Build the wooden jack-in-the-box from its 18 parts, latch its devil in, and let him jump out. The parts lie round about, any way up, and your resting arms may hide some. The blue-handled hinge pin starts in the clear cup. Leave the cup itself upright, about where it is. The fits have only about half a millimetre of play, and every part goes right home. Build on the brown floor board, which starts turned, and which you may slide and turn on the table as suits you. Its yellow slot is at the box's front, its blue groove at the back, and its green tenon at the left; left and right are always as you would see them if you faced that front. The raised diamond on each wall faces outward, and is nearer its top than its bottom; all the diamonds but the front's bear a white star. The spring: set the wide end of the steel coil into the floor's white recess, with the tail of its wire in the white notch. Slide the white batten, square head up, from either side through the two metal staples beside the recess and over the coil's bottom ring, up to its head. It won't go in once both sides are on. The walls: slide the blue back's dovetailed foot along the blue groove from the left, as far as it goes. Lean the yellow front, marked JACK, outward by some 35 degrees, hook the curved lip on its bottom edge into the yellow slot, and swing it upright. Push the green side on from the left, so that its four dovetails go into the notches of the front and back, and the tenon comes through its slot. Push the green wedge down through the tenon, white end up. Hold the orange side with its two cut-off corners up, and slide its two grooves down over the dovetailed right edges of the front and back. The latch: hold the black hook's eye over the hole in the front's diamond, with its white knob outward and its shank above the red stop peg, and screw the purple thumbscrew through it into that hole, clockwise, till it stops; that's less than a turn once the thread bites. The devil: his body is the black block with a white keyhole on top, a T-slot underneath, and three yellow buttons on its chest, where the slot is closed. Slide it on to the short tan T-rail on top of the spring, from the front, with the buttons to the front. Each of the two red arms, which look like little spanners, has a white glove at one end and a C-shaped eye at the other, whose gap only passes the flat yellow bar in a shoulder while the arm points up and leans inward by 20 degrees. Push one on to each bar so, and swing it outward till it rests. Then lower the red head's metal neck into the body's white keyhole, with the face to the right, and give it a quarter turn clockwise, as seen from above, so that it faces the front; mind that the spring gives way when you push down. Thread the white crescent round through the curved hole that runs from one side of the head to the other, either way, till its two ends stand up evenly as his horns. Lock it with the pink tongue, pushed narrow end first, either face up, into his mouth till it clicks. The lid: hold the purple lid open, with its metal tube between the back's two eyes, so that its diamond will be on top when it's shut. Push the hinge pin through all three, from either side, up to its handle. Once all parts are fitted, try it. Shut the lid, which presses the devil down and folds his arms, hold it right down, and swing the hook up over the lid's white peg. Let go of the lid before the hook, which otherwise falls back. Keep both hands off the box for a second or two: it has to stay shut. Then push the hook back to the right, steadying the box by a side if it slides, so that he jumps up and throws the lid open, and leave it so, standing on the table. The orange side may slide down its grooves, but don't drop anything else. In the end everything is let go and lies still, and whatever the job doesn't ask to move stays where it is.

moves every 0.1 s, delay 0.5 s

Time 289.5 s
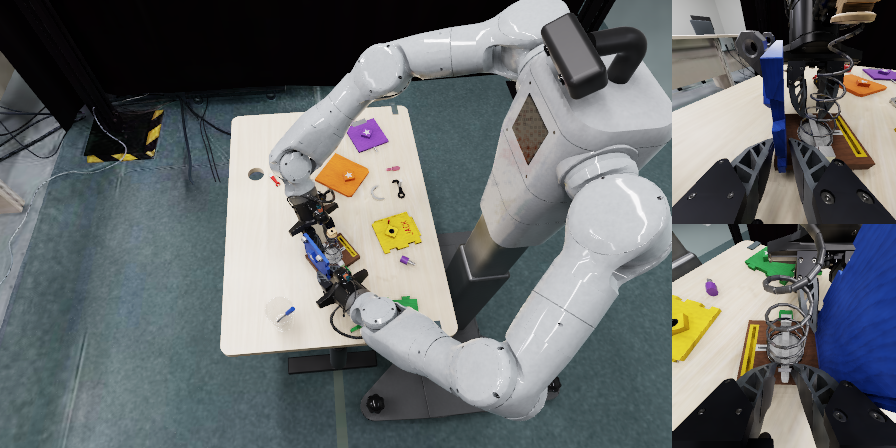C560 R490763382534582454419500441023e524657433 L487761365448548571581501558017e559672278

L504507496
L504507495
L504507495
L504507495
L504507495
L503508495
L503508495
L503506496
L503505497
L503505497
L503505497
L503505497
L503505497
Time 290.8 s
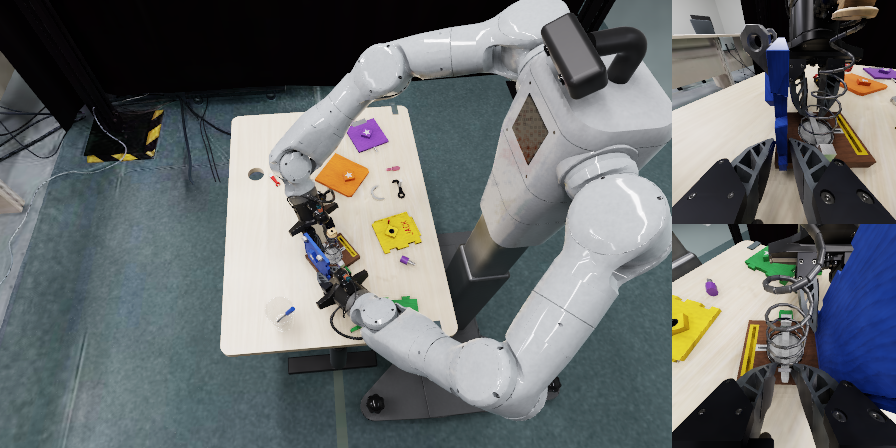C560 R490763382534582454419500441023e524657433 L488762364448548571581501558017e559672278

L503504498
L502503499
L501502499
hold
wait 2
